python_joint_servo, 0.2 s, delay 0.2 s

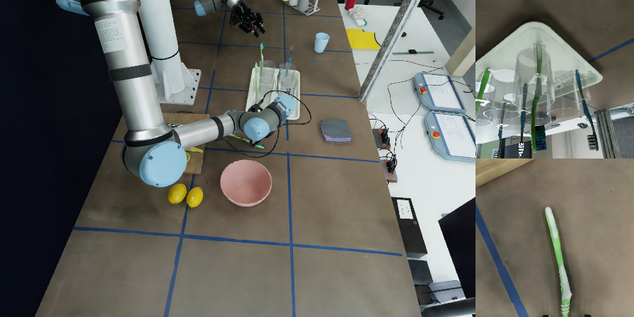R joints 48 -74 87 -73 140 -97, 436 -365 27, -29 18 -94, 54 84 0, 37. L joints -20 -96 -107 -163 -66 153, 435 187 214, 68 -57 -47, 67 74 7, 42. Camera 403 -1121 985, -3 57 -82, 100 7 1
right.servo_j([0.838, -1.288, 1.525, -1.274, 2.440, -1.699])
right.gripper.move(0.037)
left.servo_j([-0.351, -1.670, -1.871, -2.844, -1.160, 2.677])
left.gripper.move(0.042)

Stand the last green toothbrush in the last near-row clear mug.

right.servo_j([0.832, -1.284, 1.509, -1.257, 2.437, -1.691])
right.gripper.move(0.021)
